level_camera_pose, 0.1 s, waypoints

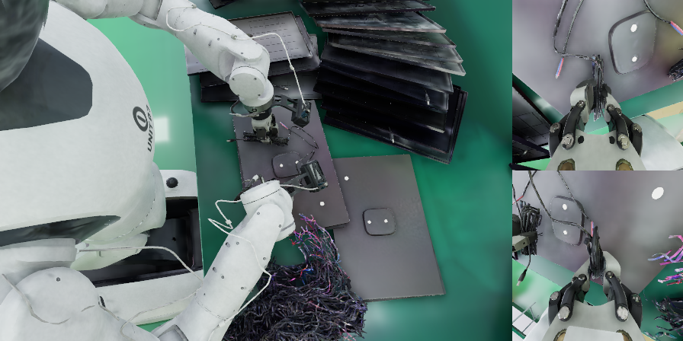R 63 811 230, 18 90 41, 41 31 -86, 7. L 32 815 389, 19 96 -20, -15 -18 -97, 7. Camera 867, 0 94 34, 100 0 0
R516703308518590541541531414007 L508704347519596480485482403007

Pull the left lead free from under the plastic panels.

R516704308518590539541529414000 L509705347518596481485483403000
